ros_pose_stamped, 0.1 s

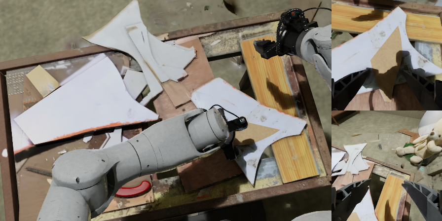R 499 -344 229, 58 22 -79, 35 -94 0, 78. L 302 -219 33, 7 -42 -90, -99 -17 0, 77. Camera 98 13 1205, 26 -5 -97, -19 -98 0
right_pose: {position: {x: 0.4987, y: -0.3437, z: 0.2292}, orientation: {x: -0.930, y: -0.167, z: -0.322, w: 0.059}}
right_gripper: {position: 0.0779}
left_pose: {position: {x: 0.3022, y: -0.2193, z: 0.0330}, orientation: {x: 0.746, y: -0.629, z: 0.167, w: 0.142}}
left_gripper: {position: 0.0769}

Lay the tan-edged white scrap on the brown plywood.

right_pose: {position: {x: 0.4984, y: -0.3435, z: 0.2289}, orientation: {x: -0.930, y: -0.166, z: -0.322, w: 0.059}}
right_gripper: {position: 0.0787}
left_pose: {position: {x: 0.3023, y: -0.2190, z: 0.0328}, orientation: {x: 0.746, y: -0.629, z: 0.167, w: 0.141}}
left_gripper: {position: 0.0788}
